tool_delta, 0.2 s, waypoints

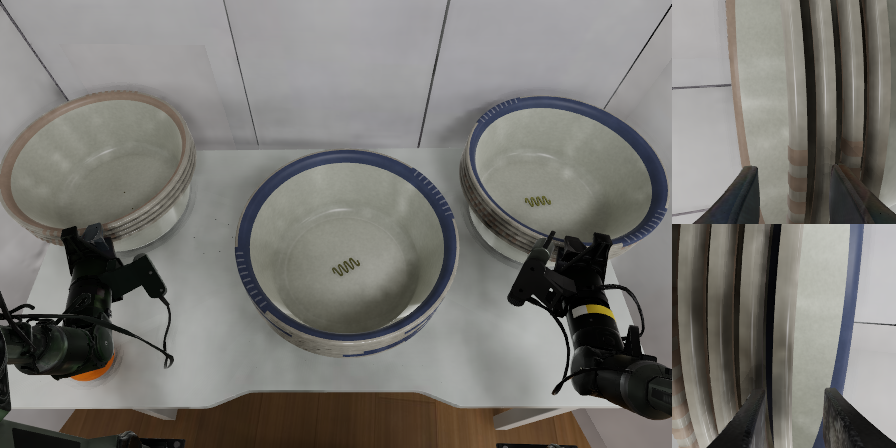R 372 614 322, 23 33 92, 8 -94 32, 21. L -409 628 354, -31 26 92, 8 97 -25, 30. Camera 804, -1 86 51, 100 1 0

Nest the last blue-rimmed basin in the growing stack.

R501502502500500500499 L500500500500500500499
